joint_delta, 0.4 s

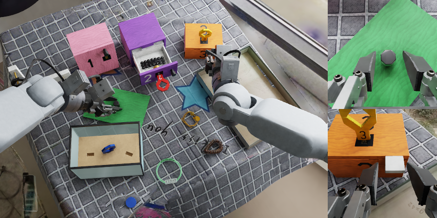R joints -20 55 -39 83 77 -5 53, 677 -206 64, 83 -15 -53, -19 -98 -1, 39. L joints 154 52 -79 -72 -70 2 29, 568 139 24, 19 -55 -81, -94 -33 0, 39. Camera 109 68 987, 40 -7 -92, -17 -99 0

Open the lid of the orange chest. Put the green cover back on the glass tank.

R500502500498499500505480 L501502500509498499508467
